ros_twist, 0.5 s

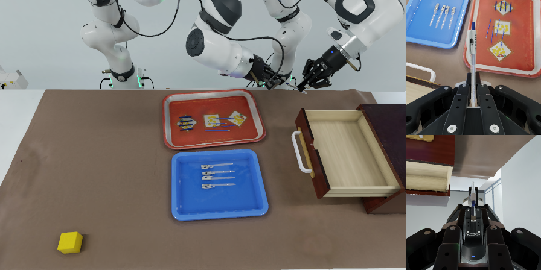R 415 238 312, -21 81 -55, -97 -25 0, 20. L 388 342 251, 16 -59 -79, -97 -25 0, 8. Camera 1049 -38 875, -59 3 -81, 2 100 2

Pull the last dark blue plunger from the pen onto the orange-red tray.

right_twist: {linear: {x: -0.007, y: 0.031, z: -0.026}, angular: {x: -0.01, y: 0.00, z: 0.00}}
right_gripper: {position: 0.020}
left_twist: {linear: {x: 0.000, y: 0.000, z: 0.000}, angular: {x: 0.00, y: 0.00, z: 0.00}}
left_gripper: {position: 0.000}
